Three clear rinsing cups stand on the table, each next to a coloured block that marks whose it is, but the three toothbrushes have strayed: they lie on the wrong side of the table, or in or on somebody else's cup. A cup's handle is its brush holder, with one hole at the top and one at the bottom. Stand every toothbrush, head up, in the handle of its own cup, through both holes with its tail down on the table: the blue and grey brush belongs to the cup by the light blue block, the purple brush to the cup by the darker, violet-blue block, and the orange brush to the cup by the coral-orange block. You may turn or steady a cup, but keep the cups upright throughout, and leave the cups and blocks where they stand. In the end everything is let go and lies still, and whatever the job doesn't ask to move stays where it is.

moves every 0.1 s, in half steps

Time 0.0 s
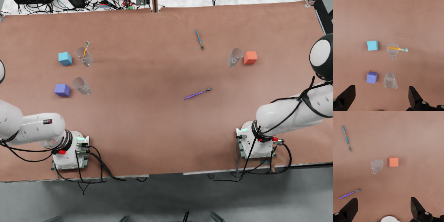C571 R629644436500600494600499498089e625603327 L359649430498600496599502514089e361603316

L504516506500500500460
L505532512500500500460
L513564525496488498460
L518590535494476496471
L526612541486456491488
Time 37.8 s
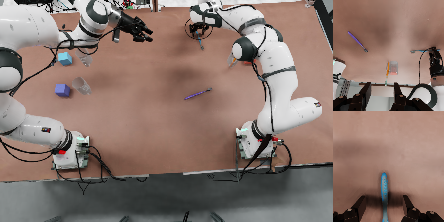C571 R555774491501600500598499521066e598668386 L480694420578563501496503600042e374606324

R500496498
R500496498
hold
hold
hold
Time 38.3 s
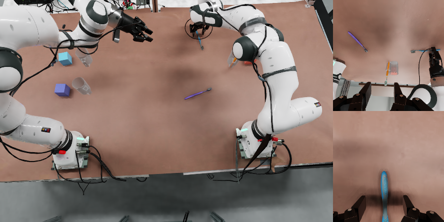C571 R555773490501600499598499521066e598667386 L480694420578563501496503600042e374606324

hold
hold
R498502502502500502460 L508502494504502502500
R498502502502500502460 L515506487506506502500
R498500502502500502460 L519508483520514507500
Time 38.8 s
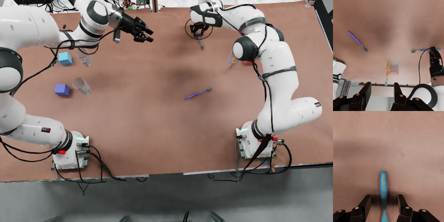C571 R555773490501600499598499521043e598667386 L481694419577563502497502600042e375606324

R498500502500500502460 L519510481529524512500
R498500502500500502465 L517512483543534518500
R498502502500500502474 L515512485551542523500
R496502500500500502484 L513510489557548525500
R496502500500500502491 L513510489559552525500
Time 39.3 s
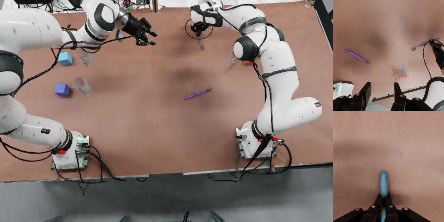C571 R556773490501600500598499521009e598667386 L484695416571570503516479596042e376606323

R496482500500500502491 L513510491559556525500
R496462500500500502491 L515510491557558527500
R485426483 L514510493555560527500
R474394465498502500491 L516510493553560527500
R450378423488514499491 L518508497551562527500
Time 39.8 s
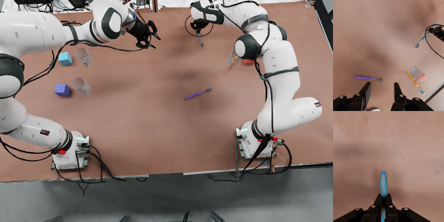C571 R553765490499600501598500521009e598661384 L487698412558581507556453568042e378606321

R430374386480526499491 L520508497549562527500
R415386361472540496491 L520508499547564527500
R410402351468548494491 L522510501545566528500
R410418349466552490491 L524512503543568528500
R412428353467554488491 L526514505538568530500
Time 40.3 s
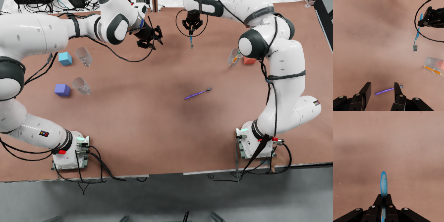C571 R536744466498599483600502498009e594645376 L489698410546588513584452525042e379606320

R412434357467554486491 L526518505534570530500
R410436359467554484491 L526522507532570532500
R409438361467552482491 L528526510528570532500
R407438361469552480491 L527530512526568533500
R415444373475542483491 L529532512520562529500
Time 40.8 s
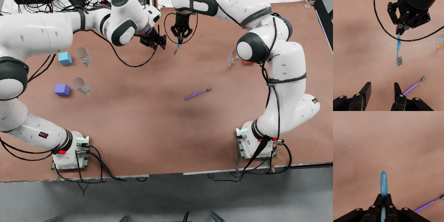C571 R518733439497593463595491469009e589640370 L491700407534593516593470479042e382607322

R422448386481534485491 L531536512517554527500
R443460411489522487491 L531540516509538519500
R462470432493516490491 L529542518505522512500
R482480459496510492491 L521536521502512506500
R497488480496508494491 L515528523500508504500
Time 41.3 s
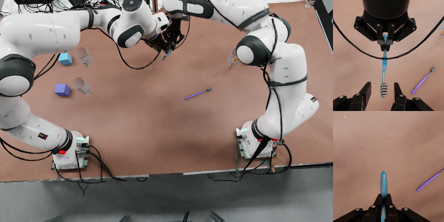C571 R507727425498591458591485462009e586637365 L495704405528594517590480461042e384609325

R502492492496508496491 L511518525500506504500
R504494496498508496491 L511512527500506502500
R504494496498508496491 L511512525500506502500
R502494496498508496491 L509512525500506502500
R502494496498506496491 L509514521
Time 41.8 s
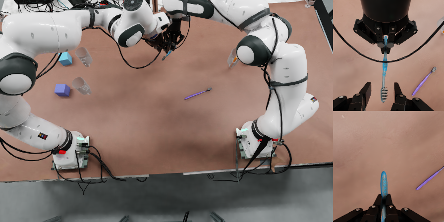C571 R508727424498591458590484460009e586636365 L495705407529594516589480460042e385610327

R502494498 L507512514
R500496500 L504506506
hold
L498496496
L496494494
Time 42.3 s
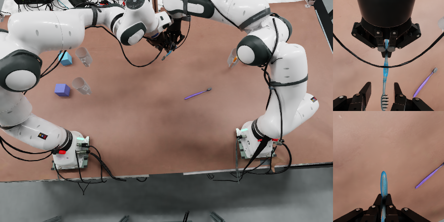C571 R508726424498590457589482459009e586636365 L496707409528595515589480459042e386612330

L496494494
L494496496
L494496496
L494496498
L494496498
L494496498
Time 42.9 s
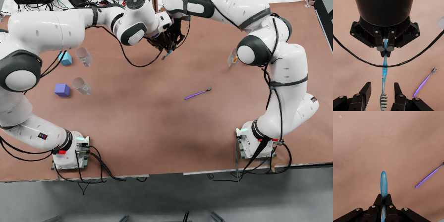C571 R508726424498590457589482459009e586636365 L497707409528595515589480458042e386612330

L494496498
R500504502 L494498498
R500504502 L494500498
R500504502 L494502498
R500504502 L494504498
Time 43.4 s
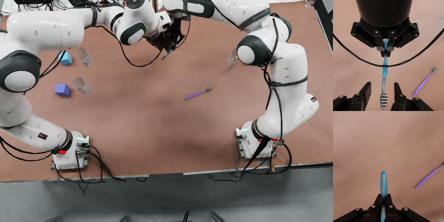C571 R508726424498590457589482459009e586636365 L496706409528595515589481458042e386611329

R500504502 L496504498
L496502500
hold
hold
hold
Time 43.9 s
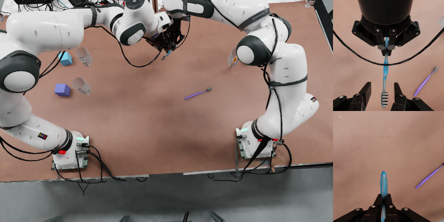C571 R508726424498590457589482459009e586637365 L496707409528595515589481458042e386611329

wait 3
L506512500
L508522502
L516546507504500496500
L523564511506500496500
L529576514
L535578512
